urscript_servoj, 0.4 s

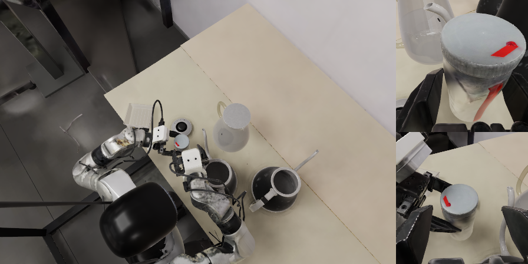R joints -71 -23 38 -30 96 55 -39, 215 126 200, 32 85 -41, 93 -36 -2, 67. L joints 22 42 39 -47 -46 44 -38, 221 169 133, 73 -57 -38, -61 -79 0, 50. Camera 102 -88 996, 21 29 -94, 81 -59 0
servoj([-1.2422, -0.4090, 0.6594, -0.5170, 1.6671, 0.9679, -0.6879]) # right
rq_move(45) # right
servoj([0.3767, 0.7260, 0.6761, -0.8246, -0.8016, 0.7656, -0.6689]) # left
rq_move(99) # left

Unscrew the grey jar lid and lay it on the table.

servoj([-1.3076, -0.3379, 0.6979, -0.4476, 1.6660, 0.9753, -0.7012]) # right
rq_move(42) # right
servoj([0.4076, 0.7579, 0.6628, -0.8122, -0.8324, 0.7219, -0.6388]) # left
rq_move(231) # left
